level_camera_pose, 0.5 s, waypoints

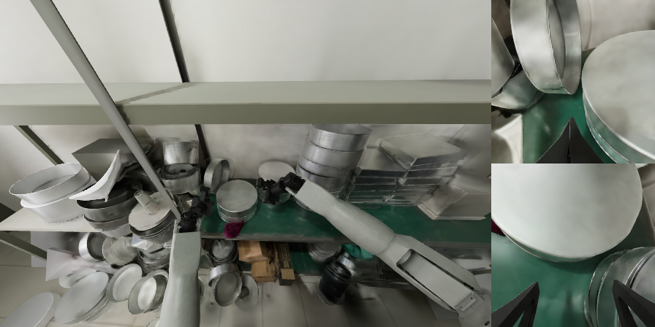R 91 585 498, -54 78 32, 22 -24 95, 72. L -204 589 480, 13 43 89, 96 18 -22, 0. Base. Camera 730, -1 60 80, 100 1 0
R523646374446578532522476595072 L449647370513543589596518478000 B500500500

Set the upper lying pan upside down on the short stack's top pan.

R520654377446578532522476595072 L453659374514544589596517477000
